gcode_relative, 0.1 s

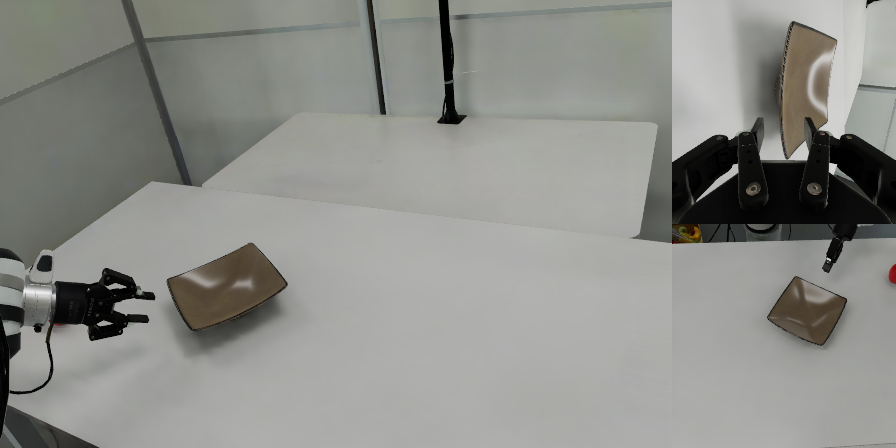R 432 291 98, 76 -33 -56, 51 -22 83, 47. Camera 49 -609 744, 62 58 -52, 59 -79 -18

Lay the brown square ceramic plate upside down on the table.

G91 G1 X-0.1 Y-0.3 Z-0.2 A0.0 B0.0 C0.0 S46.4
